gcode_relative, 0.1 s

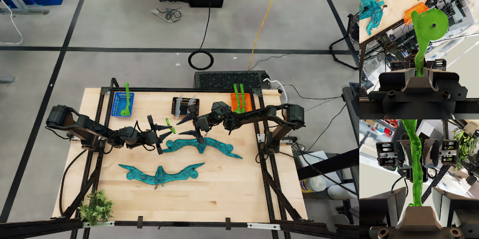R 19 10 241, -33 94 0, -82 -29 -49, 37. L 27 53 209, 34 -94 -1, 80 28 52, 15. Camera -299 12 1035, 42 0 -91, 1 -100 1

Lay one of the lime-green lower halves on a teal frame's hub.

T1 G91 G1 X0.2 Y0.4 Z0.3 A0.0 B0.0 C0.0 S36.7
T2 G91 G1 X0.5 Y0.0 Z0.8 A0.0 B-0.2 C0.1 S0.0
